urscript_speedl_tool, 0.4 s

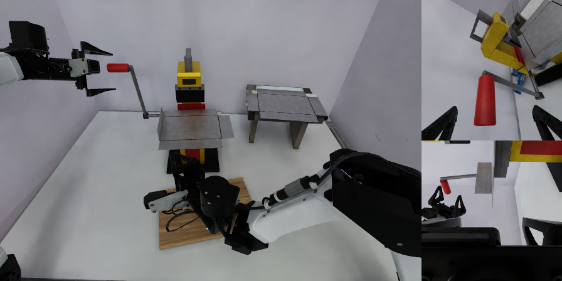R -85 420 367, -58 1 81, 2 100 0, 84. L -296 262 600, 84 25 48, 2 87 -49, 95. Camera 589, 1 66 75, 100 -1 0

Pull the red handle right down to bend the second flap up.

speedl(in_tool([-0.058, 0.006, 0.058, -0.02, 0.66, -0.01]), a=5) # right
rq_move(29) # right
speedl(in_tool([0.007, 0.000, 0.016, 0.00, 0.00, 0.01]), a=5) # left
rq_move(1) # left
